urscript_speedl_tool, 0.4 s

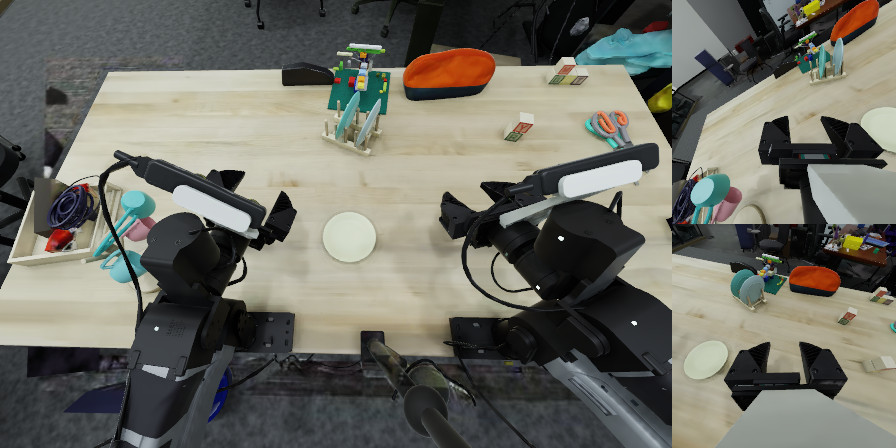R 228 415 233, -19 41 89, 97 -7 24, 62. L -151 409 244, 19 31 93, 86 41 -31, 72. Camera 532, -3 93 38, 100 3 0

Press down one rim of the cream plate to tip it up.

speedl(in_tool([-0.024, -0.068, 0.017, 0.14, -0.38, -0.08]), a=5) # right
rq_move(137) # right
speedl(in_tool([0.000, 0.060, -0.008, -0.35, -0.07, 0.61]), a=5) # left
rq_move(90) # left
